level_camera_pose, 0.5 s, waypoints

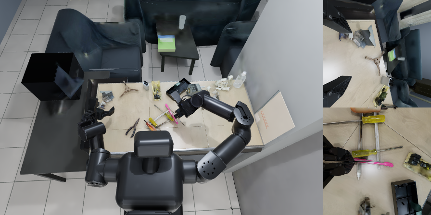R 136 1192 573, -15 97 20, 81 0 58, 2. L -350 1146 631, 24 59 77, 95 0 -30, 103. Camera 1260, 2 88 47, 100 -2 0
R534798393485597520581500558002 L413787408524559577595500470103

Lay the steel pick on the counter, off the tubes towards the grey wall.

R556799396485597521581500558000
